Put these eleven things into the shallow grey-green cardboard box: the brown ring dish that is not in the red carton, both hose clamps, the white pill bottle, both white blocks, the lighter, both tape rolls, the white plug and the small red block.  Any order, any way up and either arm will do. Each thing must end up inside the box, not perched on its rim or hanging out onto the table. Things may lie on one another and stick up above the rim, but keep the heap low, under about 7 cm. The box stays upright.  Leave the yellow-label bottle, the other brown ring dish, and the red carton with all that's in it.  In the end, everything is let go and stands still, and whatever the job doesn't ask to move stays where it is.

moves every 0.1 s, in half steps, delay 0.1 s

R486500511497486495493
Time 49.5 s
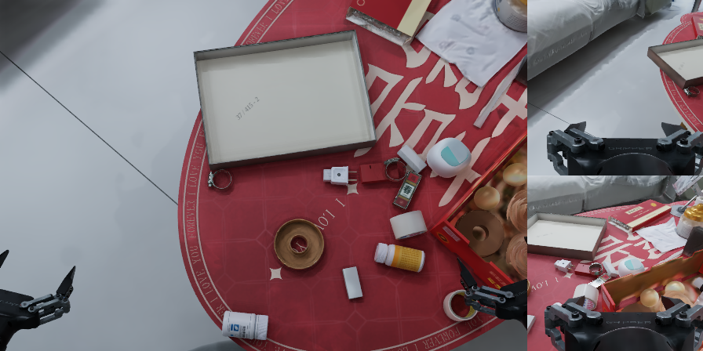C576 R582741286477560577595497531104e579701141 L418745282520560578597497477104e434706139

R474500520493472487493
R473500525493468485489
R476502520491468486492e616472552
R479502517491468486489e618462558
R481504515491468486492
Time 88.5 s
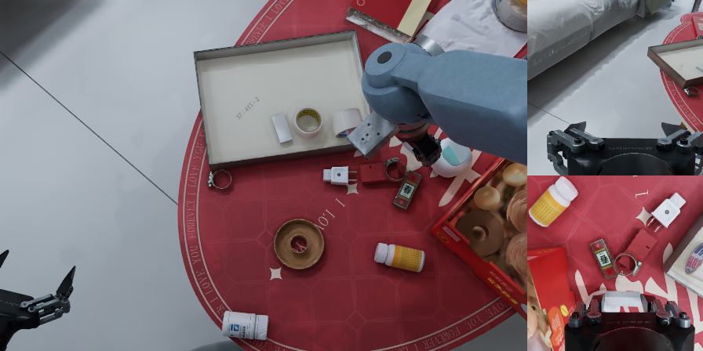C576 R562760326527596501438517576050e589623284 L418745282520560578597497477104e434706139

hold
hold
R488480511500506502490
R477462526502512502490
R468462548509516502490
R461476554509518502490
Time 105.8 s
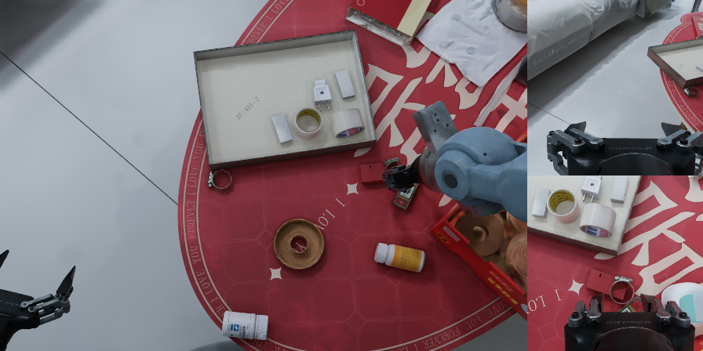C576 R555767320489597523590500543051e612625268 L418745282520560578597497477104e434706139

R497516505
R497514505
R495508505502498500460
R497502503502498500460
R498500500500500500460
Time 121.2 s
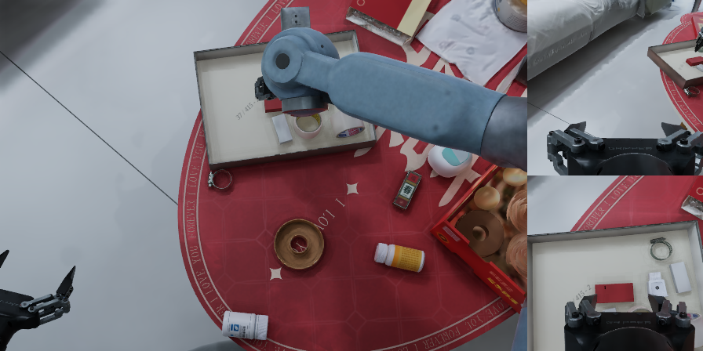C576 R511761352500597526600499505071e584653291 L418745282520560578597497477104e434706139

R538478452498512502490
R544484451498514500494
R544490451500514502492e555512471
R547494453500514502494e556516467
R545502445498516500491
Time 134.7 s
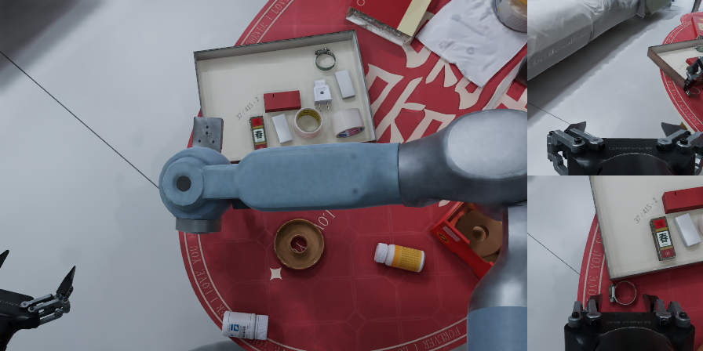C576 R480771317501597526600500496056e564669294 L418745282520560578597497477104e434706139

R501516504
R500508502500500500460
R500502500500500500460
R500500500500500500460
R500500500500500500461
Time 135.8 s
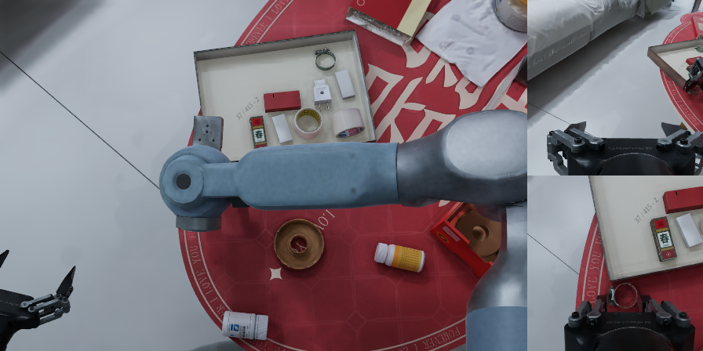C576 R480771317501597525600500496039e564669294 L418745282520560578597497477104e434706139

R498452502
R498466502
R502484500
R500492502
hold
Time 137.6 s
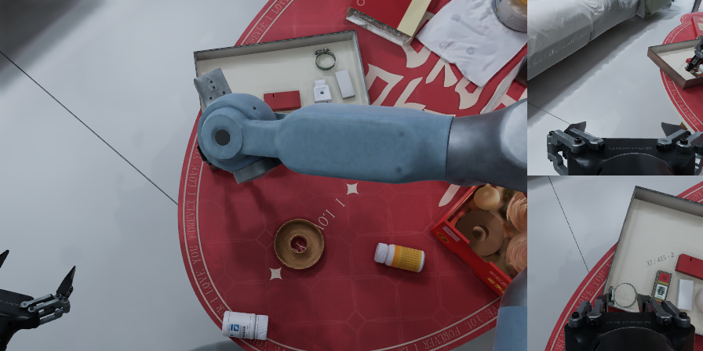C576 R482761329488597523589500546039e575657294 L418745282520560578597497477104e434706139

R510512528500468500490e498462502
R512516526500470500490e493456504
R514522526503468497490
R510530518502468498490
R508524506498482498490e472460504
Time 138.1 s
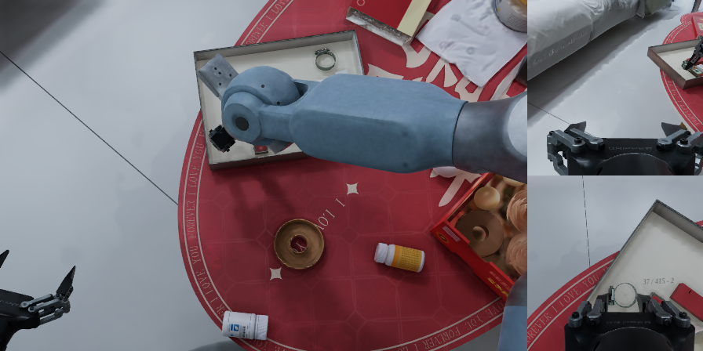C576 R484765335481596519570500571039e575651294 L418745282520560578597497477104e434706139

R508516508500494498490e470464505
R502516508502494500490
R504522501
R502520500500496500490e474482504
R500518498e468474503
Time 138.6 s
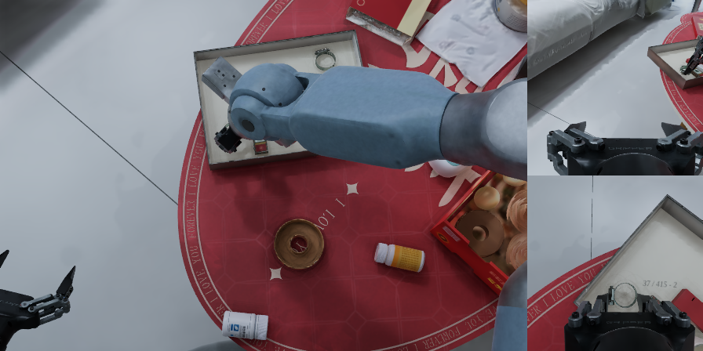C576 R485770336480597516565501576039e570647295 L418745282520560578597497477104e434706139

R505512505
R503512503500496498490
R500510500
R500510500500498500514
R502510498500500500510e482486502
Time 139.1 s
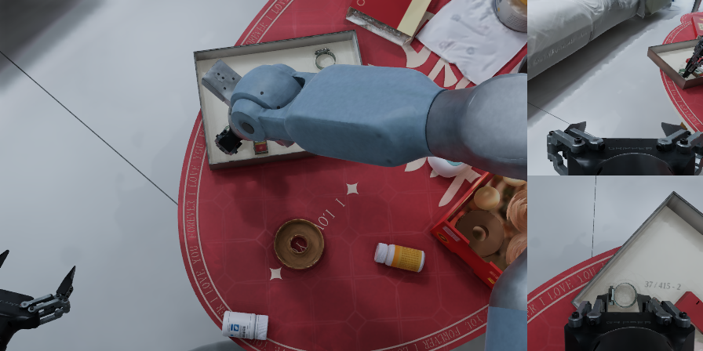C576 R485772337480597516562500578040e566644295 L418745282520560578597497477104e434706139

R500508498500500500508e482484500
hold
hold
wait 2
R502472498
R502446498
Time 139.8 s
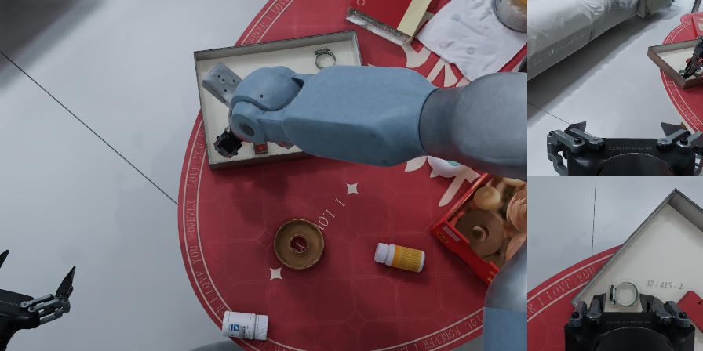C576 R485773336480597516562500578048e564641295 L418745282520560578597497477104e434706139

R510436488500496500500
R518444471500492500500
R527460455500490500500e523440483
R531470446500490500500e520440481
R540484440500490498500
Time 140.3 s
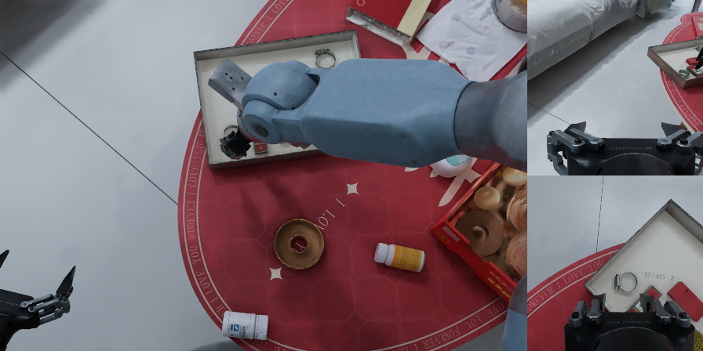C576 R489760331479596516558500581048e570629292 L418745282520560578597497477104e434706139

R540492440498490500500
R537498438498490500500
R537500438498490500500e518466482
R537502438498488498500e513462483
R542502441500488498500
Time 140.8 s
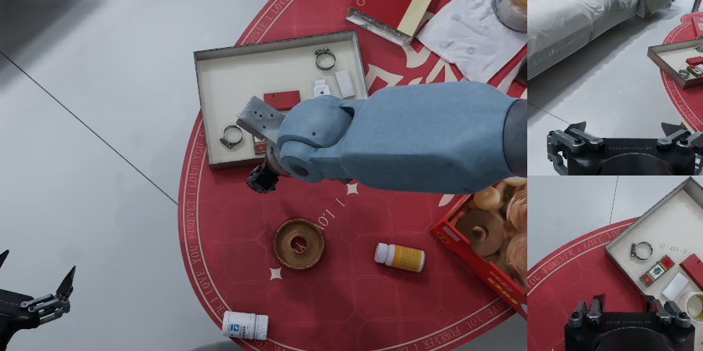C576 R498758317477596513551500586048e577621287 L418745282520560578597497477104e434706139

R540500440500490500500
R541502435498490498500
R537500438498490500500e514472482
R538502440498490500500e512472481
R526502461500494498500
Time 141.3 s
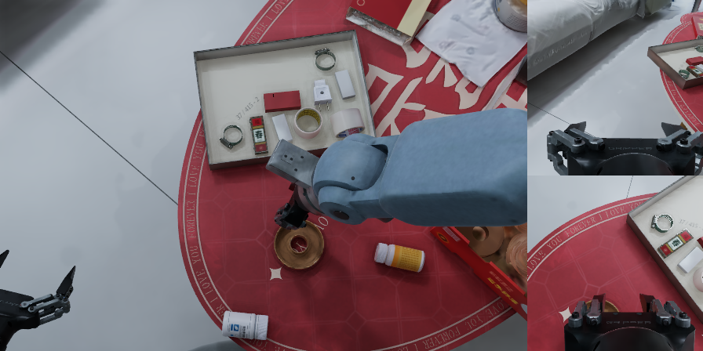C576 R508758303476596511542500591048e583616283 L418745282520560578597497477104e434706139

R521502465500496500500
R521502467500496500500
R524504462498496498500
R513500477
R510504481
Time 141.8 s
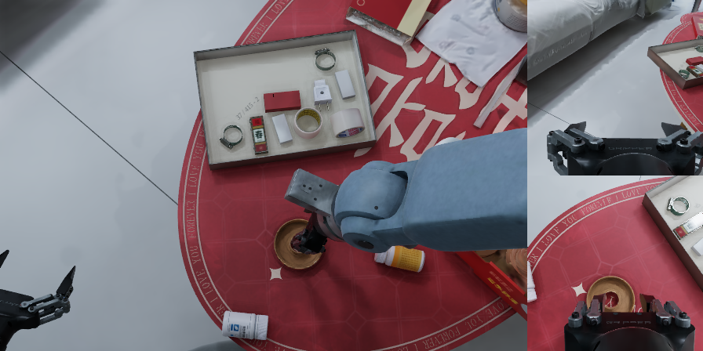C576 R513759294476597510538500592048e586613281 L418745282520560578597497477104e434706139

R511508483500498502500e498496498
R510508481e498498498
R511506483
R506504488
R508506488500498498500
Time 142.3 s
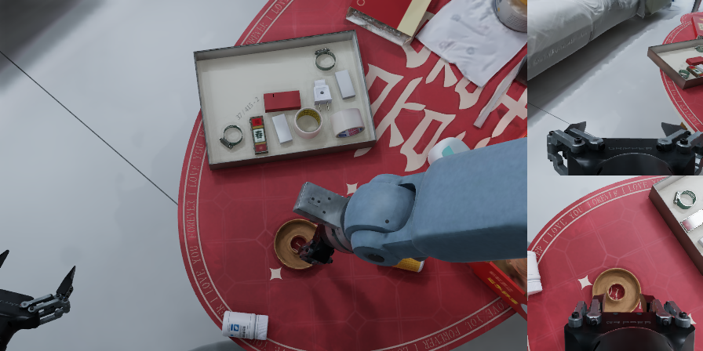C576 R516760291476596510537500593048e587613280 L418745282520560578597497477104e434706139

R508506488
R507506486
R504506489
R503504493
hold
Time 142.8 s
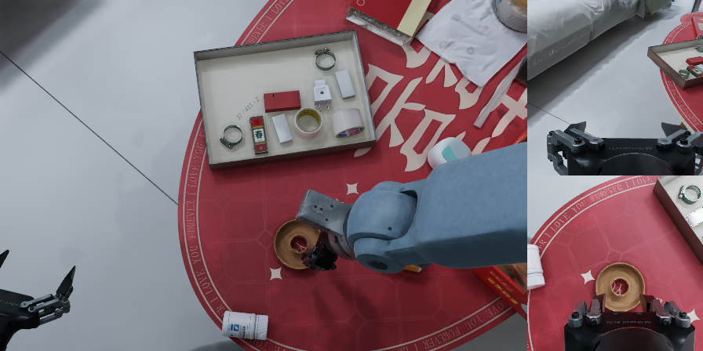C576 R517761289476597510536500593048e587614281 L418745282520560578597497477104e434706139

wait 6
R492516500
R486534501
R484542502
R487540505
R489532507
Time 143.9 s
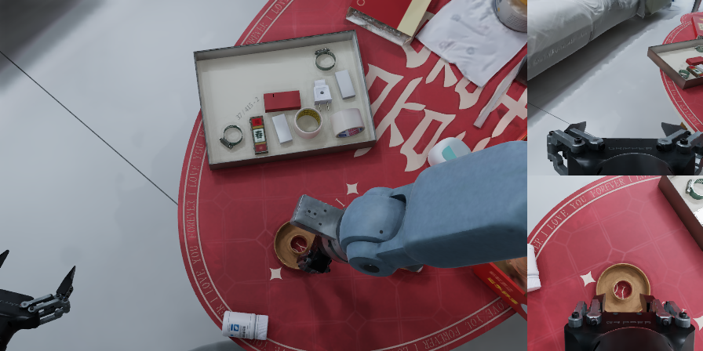C576 R515768288476597509536500593048e584619284 L418745282520560578597497477104e434706139

R489526507
R491518506e502524508
R493514504e505520505
R497506503500500502460
R498502502500498502460
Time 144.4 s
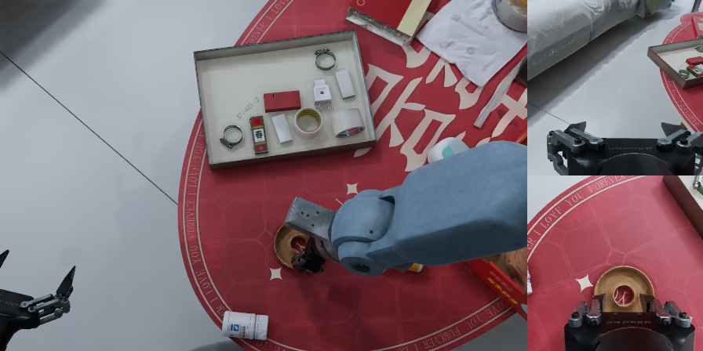C576 R513773289476597509536500593043e583625287 L418745282520560578597497477104e434706139

R498500502500500500463
R500500502500500500469
R500500502500500500469
R500500500500500500469
R500486500
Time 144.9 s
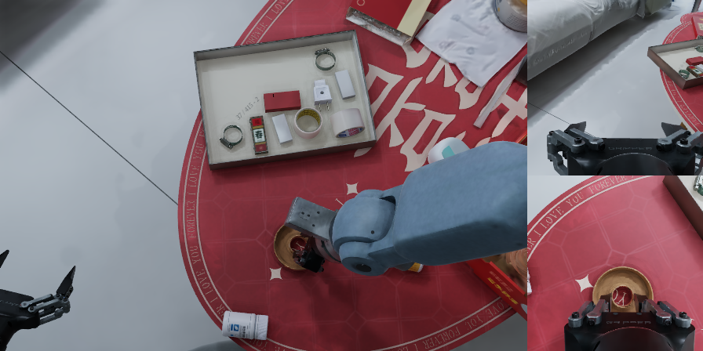C576 R513773289476597509536500593031e583625287 L418745282520560578597497477104e434706139

R500474500
R498456500
R496446499
R496454501
R498466500
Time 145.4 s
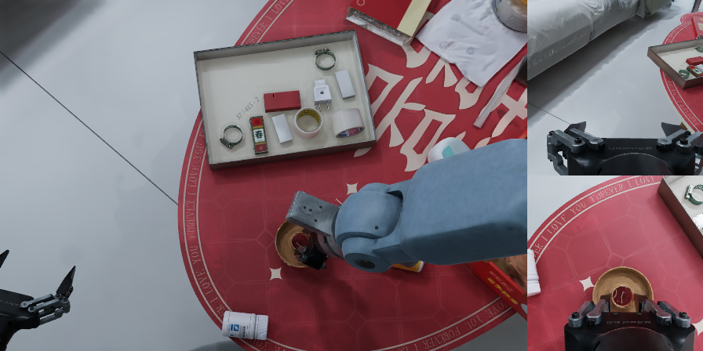C576 R514765289476597509536500593031e585619284 L418745282520560578597497477104e434706139

R498484498
R496492499
hold
hold
hold
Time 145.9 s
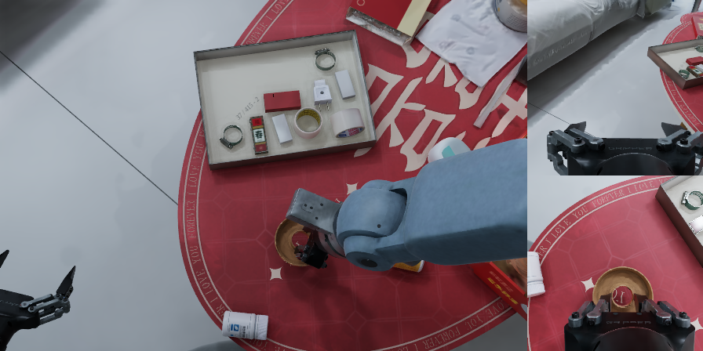C576 R513762289476597509536500593031e586616282 L418745282520560578597497477104e434706139

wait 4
R490488521
R481474543500496500490
R472476566502494500490
R473486570502494500490
R471494570502492500490
R471498572502492500490
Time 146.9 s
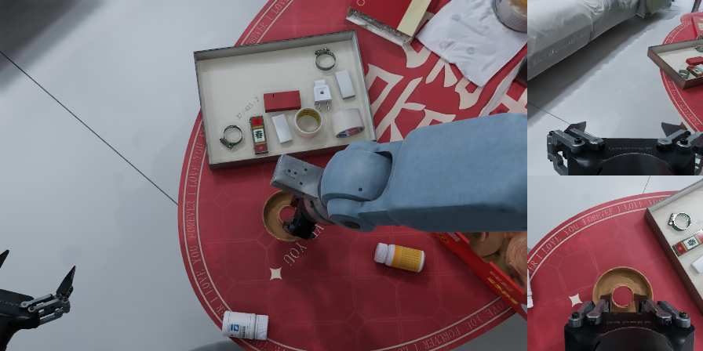C576 R508758300476597507531501595031e582614282 L418745282520560578597497477104e434706139

R471500572502492500490
R473502572502492500490
R473502570502490502490
R473500570502490502490
R471500570502492500490
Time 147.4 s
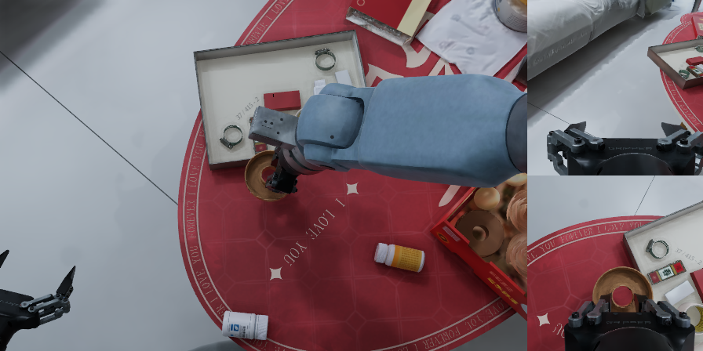C576 R501757316475597505523500597031e573616286 L418745282520560578597497477104e434706139

R469500571502492500490
R471500570500490500490
R471500572500490500490e477536517
R472500574502492500490e480540519
R471502570502494502490
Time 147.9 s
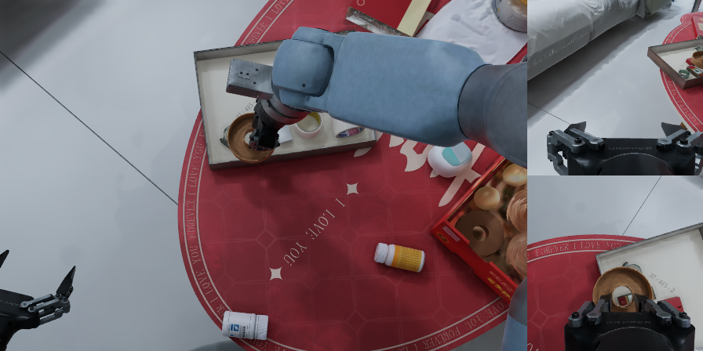C576 R493757333475597503513501599031e565622290 L418745282520560578597497477104e434706139

R471502570502494502490
R471502572502494500490
R473508572502494500490e469554515
R475512571502494500490e473564516
R483508543
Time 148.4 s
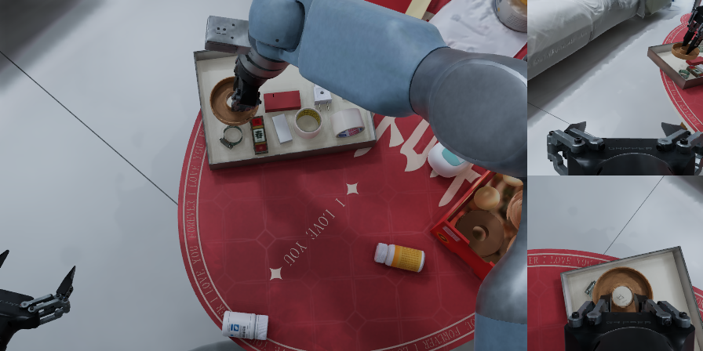C576 R486758349475597501506500600031e556632294 L418745282520560578597497477104e434706139

R487522525
R493538516
R496542509e499550506
R501532506e509544504
R497526503
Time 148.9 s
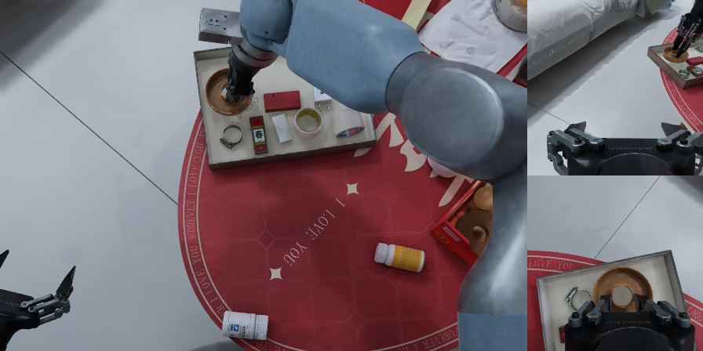C576 R483765354475597502505500600031e553643296 L418745282520560578597497477104e434706139

R500524502
R500520502
R500516502
R500516500e511524502
R502516500e513526501
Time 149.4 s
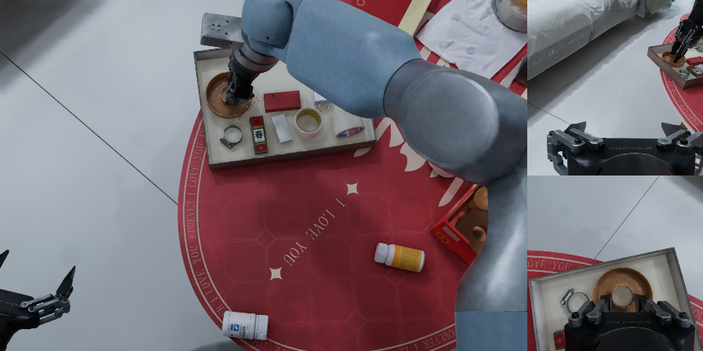C576 R483770355475597502506500600031e553647296 L418745282520560578597497477104e434706139

R497514497
R500510500
R500508502500498500514
R500506500500498500510
R502506500500500500508e508512500
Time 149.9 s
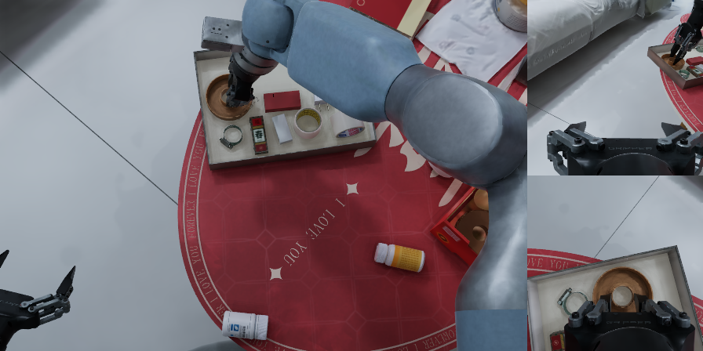C576 R483772355474597501506500600036e554651296 L418745282520560578597497477104e434706139

R502504500e508510500
R500504498
hold
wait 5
R501472496
R501442494
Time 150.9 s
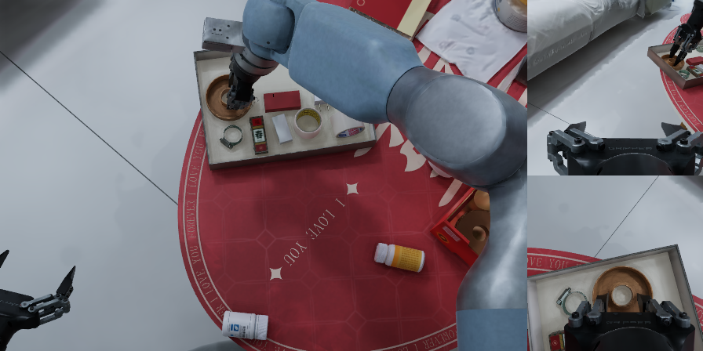C576 R483772354474597501506500600040e556651296 L418745282520560578597497477104e434706139

R501434479
R502446456
R503468434
R502478426
R505488421498498500505
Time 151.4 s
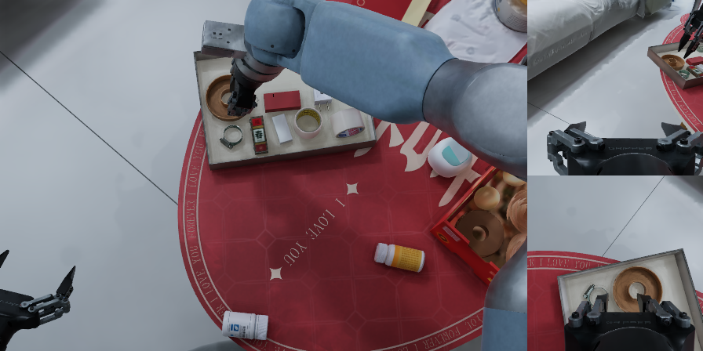C576 R485760346475597502506499600040e564641295 L418745282520560578597497477104e434706139

R505492421498500500505
R505496423500500500505
R505498423e518464490
R505498421e508456490
R512498426
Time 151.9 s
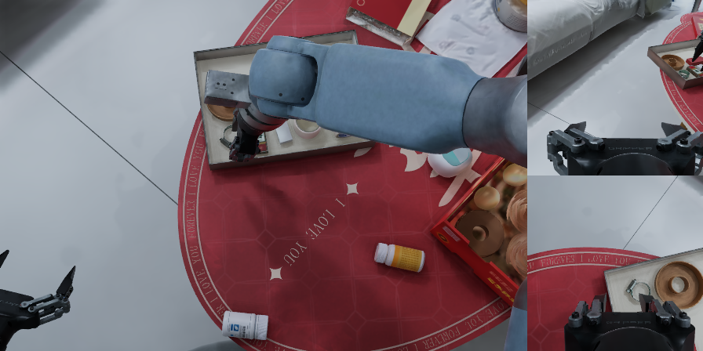C576 R486759327474597502507500600046e573635292 L418745282520560578597497477104e434706139

R510500424498500500505
R510498424498500500505e506468490
R508496424500500500506e496458491
R512498426
R511502422
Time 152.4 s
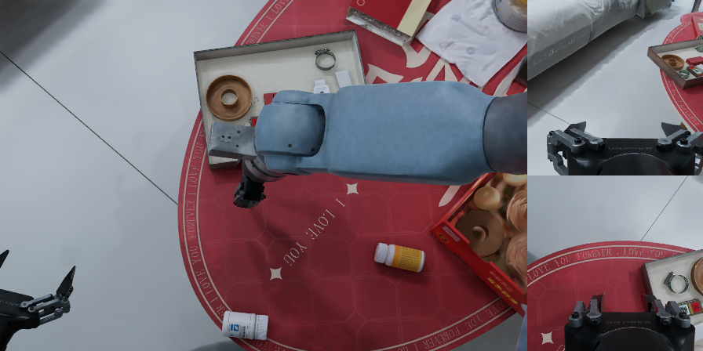C576 R488759309474597503508499600052e575627290 L418745282520560578597497477104e434706139

R510500424e492470492
R508498424e484462491
R512498428
R511500424498500498500
R510498424
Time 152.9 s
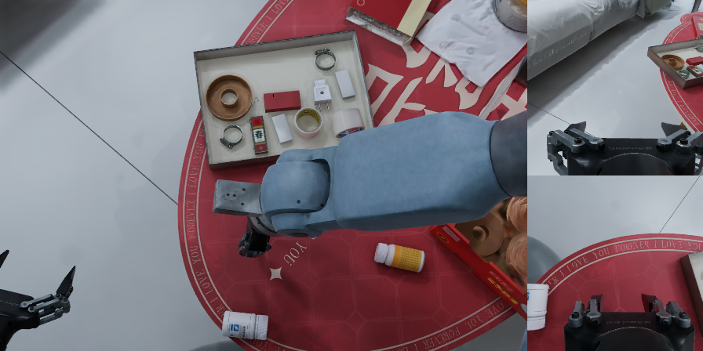C576 R490759291475597503508499600053e574623289 L418745282520560578597497477104e434706139

R508498424e487482497
R507498423e481482498
R512500426
R510500424
R505500450498500500500
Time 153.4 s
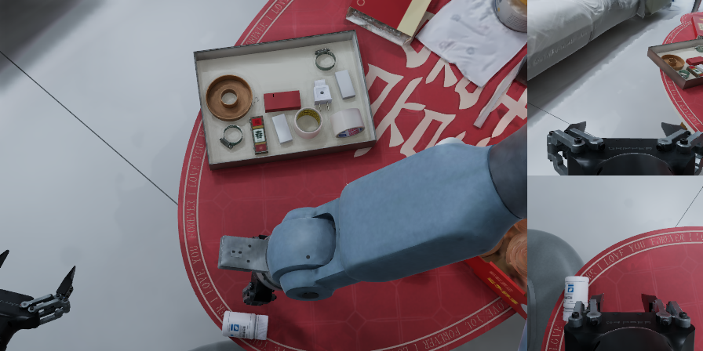C576 R492759273475597503508499600053e573621289 L418745282520560578597497477104e434706139

R502500456
R503502458
R505502450
R503502469
R501504477
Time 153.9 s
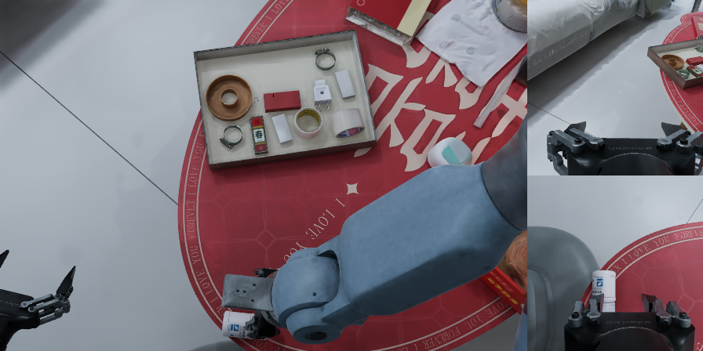C576 R493760263474597502509500600053e571623290 L418745282520560578597497477104e434706139

R500506480
R499508478
R500506482e506526507
R500506484e510526506
R499504486
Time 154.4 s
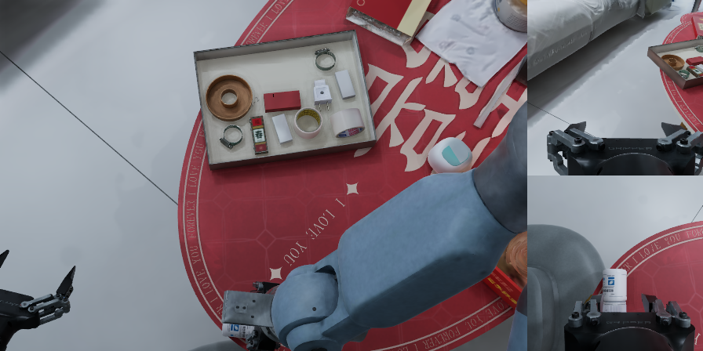C576 R493762258474597502508500600053e570627291 L418745282520560578597497477104e434706139

R499504488
R499504488
R501502487
R500500492e507514503
Re507512503
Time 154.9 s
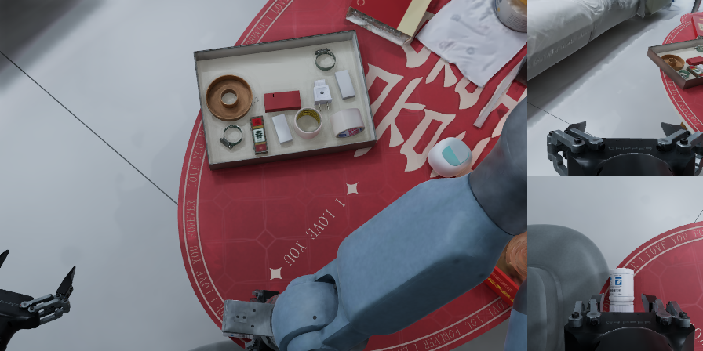C576 R493762256474597502508500600053e570630292 L418745282520560578597497477104e434706139

hold
hold
hold
R497516503
R493532504
R492538502
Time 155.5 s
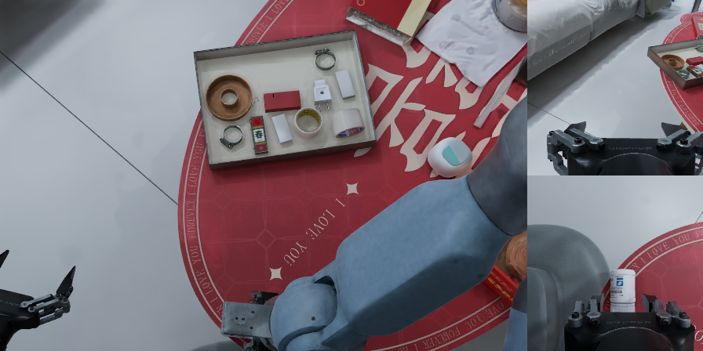C576 R493764256474597502508500600053e570633293 L418745282520560578597497477104e434706139

R492536502
R495530503e501544506
R497526503e509542504
R494518501
R494514501
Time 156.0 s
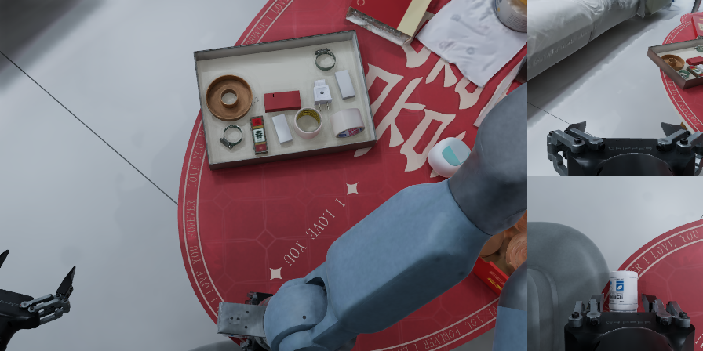C576 R491772256474597502508500600053e569641294 L418745282520560578597497477104e434706139

R496508501502500500460
R500502500500500500460
R502500498500500500460
R502500502500500500461
R502502500500500500461
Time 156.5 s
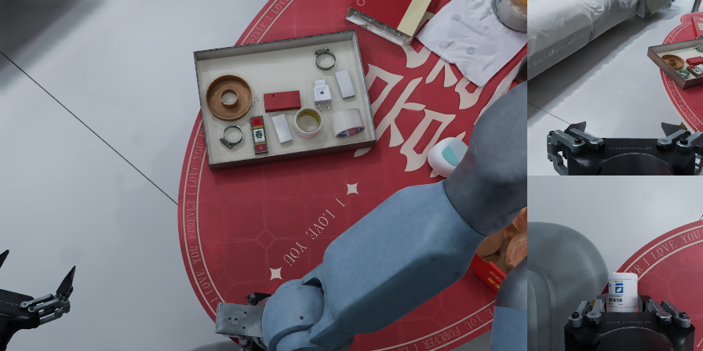C576 R490773256474597502508500600039e568643295 L418745282520560578597497477104e434706139

R500502500500500500461
R500488500
R500474500
R498456500
R498446498
R498454498
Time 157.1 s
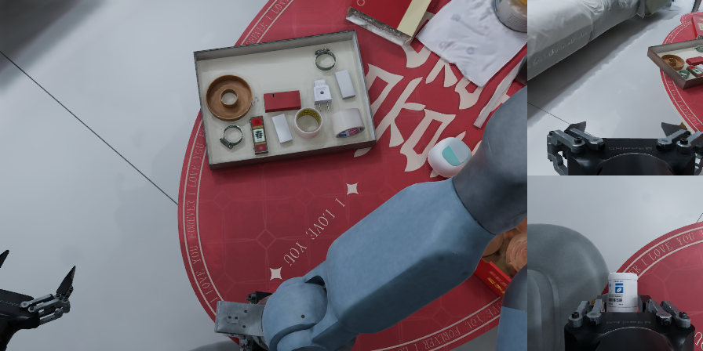C576 R491767256474597502509500600039e570639294 L418745282520560578597497477104e434706139

R498468498
R500484500
R500494500
hold
hold
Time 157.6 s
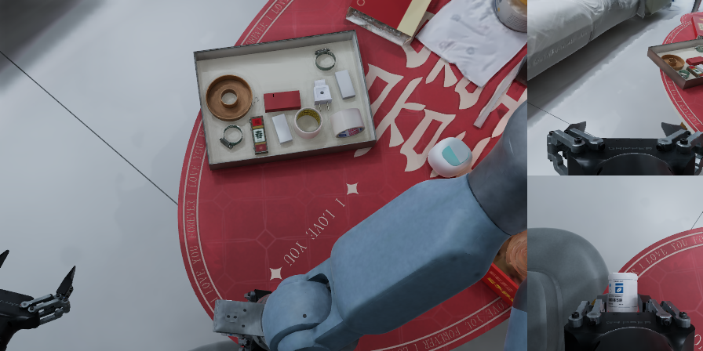C576 R491762256474597502508500600039e572633292 L418745282520560578597497477104e434706139

hold
R504494526
R508488554500498500490
R510490580502498500490
R512496579e502448483
R514500581502498500490e491446486
R514500581504494499490
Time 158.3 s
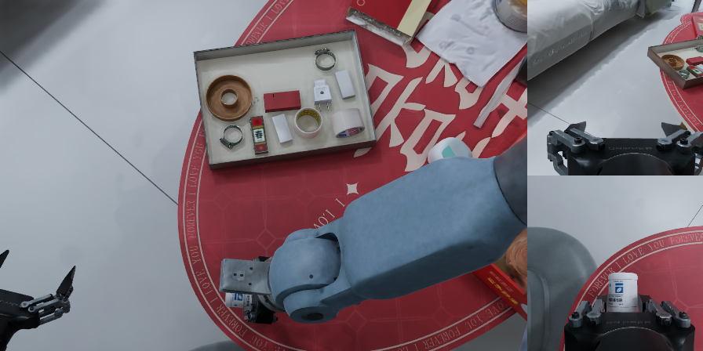C576 R492760269474596500505501600039e576626289 L418745282520560578597497477104e434706139

R514502581
R514502579502498500490
R514502579502496500490e490476494
R512500579502496500490e487476495
R514500581503494497490
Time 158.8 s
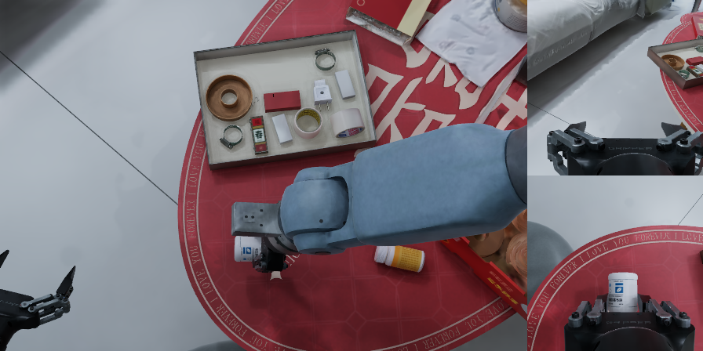C576 R495760287474596499500501600039e576620287 L418745282520560578597497477104e434706139

R514500581502494500490
R512500579
R512500581502496500490
R511500577502494500490
R512502579502494500490
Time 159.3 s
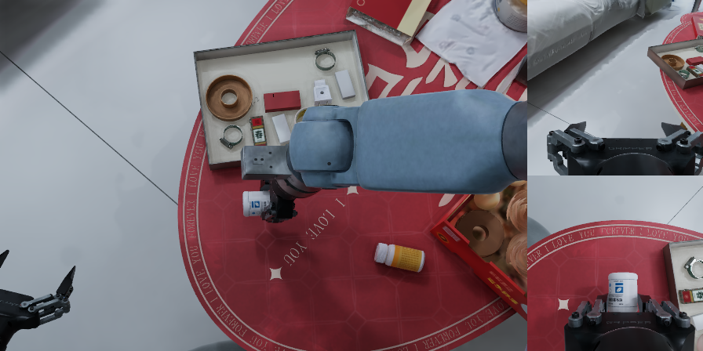C576 R498760305474597498494501600039e575618287 L418745282520560578597497477104e434706139

R513504577502494500490e504524509
R514502579502496500490e508530510
R511500575500496500490
R507498578502494502490
R510502580e498532511
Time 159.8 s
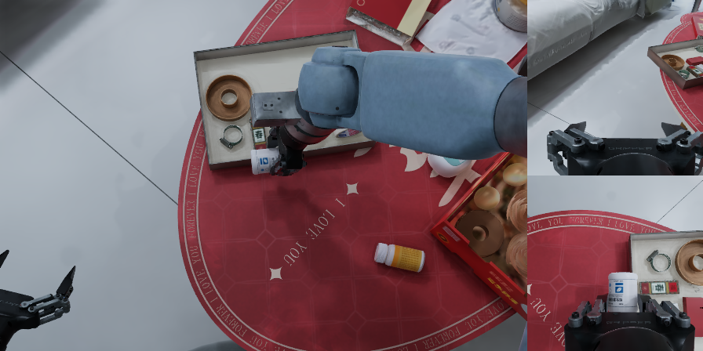C576 R501760323474597496487501599039e574623289 L418745282520560578597497477104e434706139

R515504577502496500490e501540512
R511500575500496500490
R509498578500496500490
R510500580502496500490
R514502581502496500490e490548512
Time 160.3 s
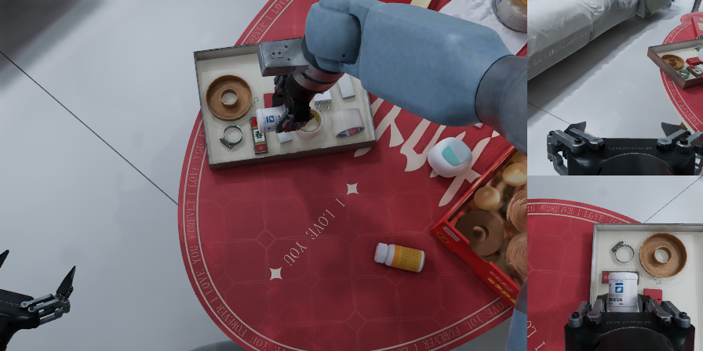C576 R504760341475597494482501598039e570631292 L418745282520560578597497477104e434706139

R514502579e490556512
R507500578503498503490
R509502578
R511504575502498500490
R509504551
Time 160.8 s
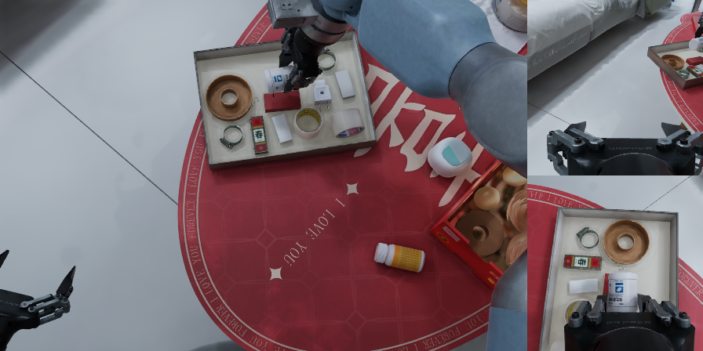C576 R507760359474596494478501598039e565642295 L418745282520560578597497477104e434706139

R508518535e489550505
R506532525e488558503
R498532517
R498526511
R499522506
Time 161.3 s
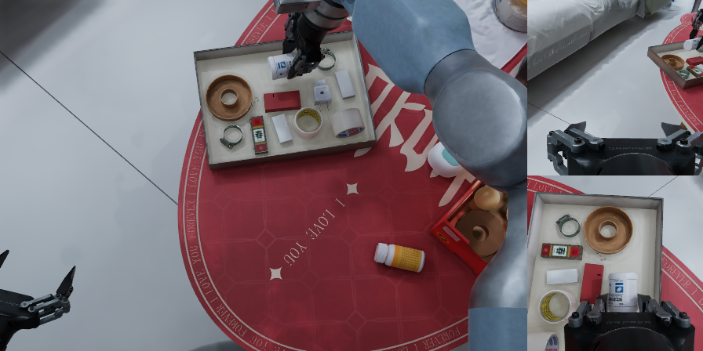C576 R509766366475597494478500598039e560653296 L418745282520560578597497477104e434706139

R498522500
R498520500
R498516502e498524498
R500514502e500524498
R496512499
